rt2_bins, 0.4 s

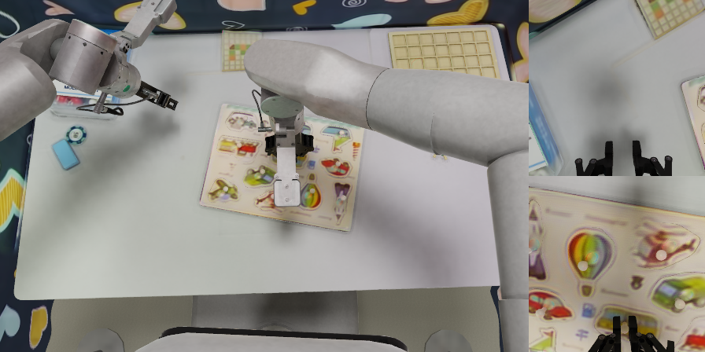R 410 -26 21, -11 -9 -99, -1 100 -9, 9. L 504 226 83, 26 -13 -96, -43 -90 0, 22. Camera 135 13 839, 28 1 -96, 1 -100 -1

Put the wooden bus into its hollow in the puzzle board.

0 128 128 128 129 127 127 172 128 128 128 128 128 128 174
